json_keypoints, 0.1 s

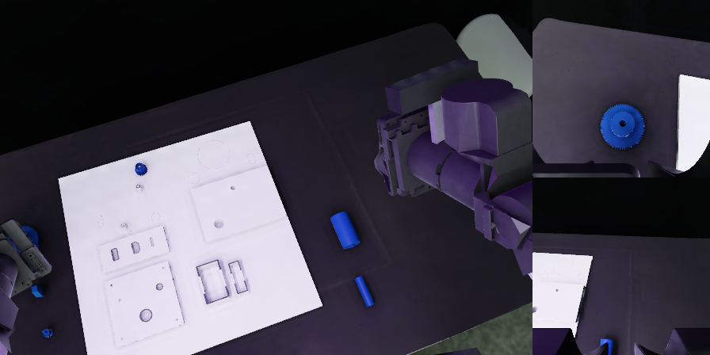R 340 -248 230, 76 1 -65, 0 -100 0, 28. L 483 319 40, 72 10 -69, 15 -99 1, 59. Camera 157 10 761, 39 -16 -91, -40 -92 -1
{"right": {"points": [248.0, -249.1, 307.6, 339.4, -224.3, 230.1, 339.6, -272.2, 229.9]}, "left": {"points": [396.2, 306.3, 122.0, 488.6, 279.6, 40.1, 476.7, 357.6, 39.2]}}

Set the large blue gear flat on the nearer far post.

{"right": {"points": [247.9, -249.1, 307.5, 339.4, -224.3, 230.1, 339.6, -272.2, 229.9]}, "left": {"points": [399.6, 306.5, 130.8, 495.8, 279.9, 53.4, 484.6, 358.0, 52.8]}}
